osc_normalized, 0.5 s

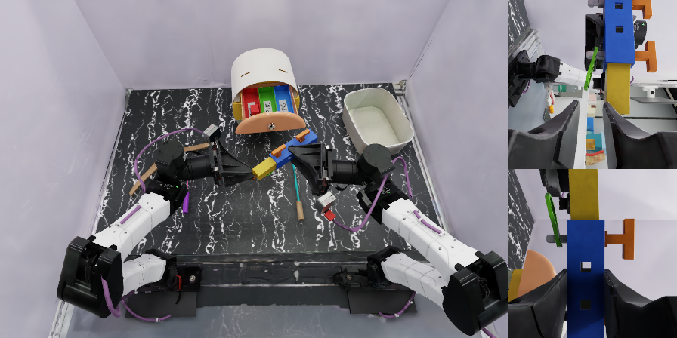R 230 -52 312, 9 100 2, -2 -2 100, 32. L 206 55 282, 19 -98 -1, 1 -1 100, 25. Camera -178 25 951, 50 2 -86, 0 -100 -3

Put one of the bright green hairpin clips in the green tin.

[0.000, 0.000, 0.000, 0.000, 0.000, 0.000, 1.00, 0.001, -0.005, -0.005, -0.006, 0.011, -0.003, 0.47]
